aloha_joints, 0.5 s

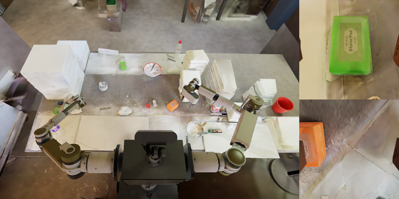R joints -9 56 -83 -96 -84 -79, 549 -314 163, 0 0 -100, -78 -62 0, 83. L joints 28 38 -68 -37 79 -117, 538 776 82, 6 70 -71, 100 -10 -1, 84. Camera -149 40 1368, 52 -3 -85, -1 -100 3
[0.497, 0.661, -1.182, -0.651, 1.379, -2.050, 1.00, -0.148, 0.970, -1.456, -1.683, -1.474, -1.382, 0.99]

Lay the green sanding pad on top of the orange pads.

[0.498, 0.658, -1.191, -0.651, 1.376, -2.050, 1.00, -0.020, 0.723, -1.657, -1.586, -1.554, -1.433, 0.97]
